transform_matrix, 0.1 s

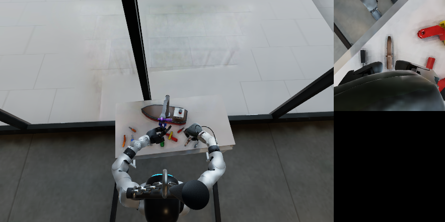R 325 -179 48, -24 14 -96, 62 78 -4, 21, tips -29 72 131, -24 94 129, -57 44 58. L 331 -14 164, 18 -82 54, 74 -25 -63, 18, tips 22 65 120, 22 87 124, 50 34 46. Camera 26 -8 1100, 42 -2 -91, -2 -100 1
right matrix: -0.747 0.622 -0.236 0.325 0.608 0.782 0.137 -0.179 0.270 -0.041 -0.962 0.048; gripper: 0.021; thumb: -0.029 0.072 0.131; index: -0.024 0.094 0.129; middle: -0.057 0.044 0.058
left matrix: -0.651 0.736 0.183 0.331 -0.512 -0.248 -0.822 -0.014 -0.560 -0.629 0.539 0.164; gripper: 0.018; thumb: 0.022 0.065 0.120; index: 0.022 0.087 0.124; middle: 0.050 0.034 0.046

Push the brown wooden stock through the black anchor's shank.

right matrix: -0.758 0.609 -0.231 0.326 0.597 0.792 0.127 -0.178 0.260 -0.042 -0.965 0.041; gripper: 0.026
left matrix: -0.652 0.738 0.174 0.330 -0.512 -0.260 -0.819 -0.016 -0.559 -0.623 0.547 0.168; gripper: 0.000
